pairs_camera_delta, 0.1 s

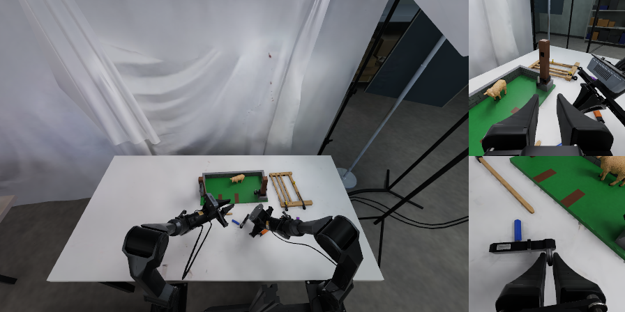R 89 305 959, -50 11 86, 63 -64 45, 8. L -22 216 885, 81 -24 54, 56 62 -55, 23. Camera 967, -1 -66 -75

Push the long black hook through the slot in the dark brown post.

R: position x=-4 y=-13 z=-1 rotation rx=+4.5 ry=+0.2 rz=-7.9 grip=-8 | L: position x=-27 y=+24 z=-19 rotation rx=-2.5 ry=-4.8 rz=-1.1 grip=-1
